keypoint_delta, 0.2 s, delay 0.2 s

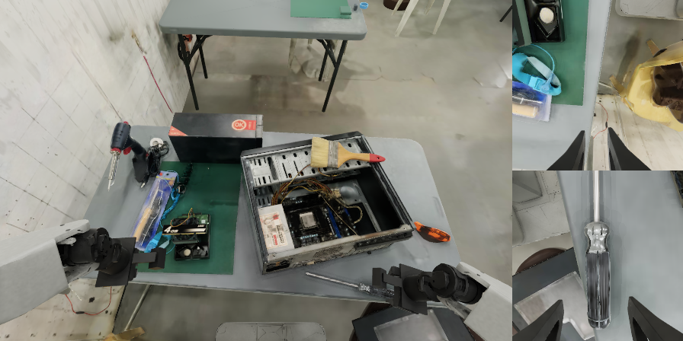R 364 769 88, -20 98 5, 25 0 97, 52. L -310 663 126, -1 100 0, 7 0 -100, 19. Base. Head 0 58. Camera 840, 0 85 53, 100 1 0

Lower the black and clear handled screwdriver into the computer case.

R494511501499501494501501503 L500500500500500495499500504 B500500500
